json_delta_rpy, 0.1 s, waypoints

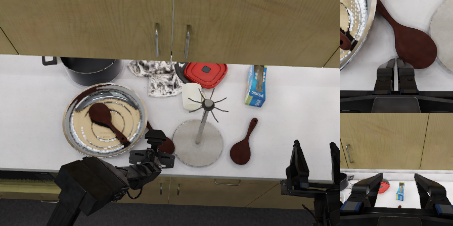R 290 -299 467, 100 -3 8, -4 -100 2, 65. L 421 62 16, 60 6 -80, -3 -99 -10, 3. Camera 59 4 1021, 47 0 -88, 4 -100 2

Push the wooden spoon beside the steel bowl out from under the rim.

{"right": {"position": {"x": 0.1, "y": 0.5, "z": 0.6}, "rotation": {"roll": 0.1, "pitch": -0.1, "yaw": 0.1}}, "left": {"position": {"x": 30.0, "y": 10.0, "z": 0.7}, "rotation": {"roll": 7.1, "pitch": 2.4, "yaw": 3.2}, "grip": 0.02}}
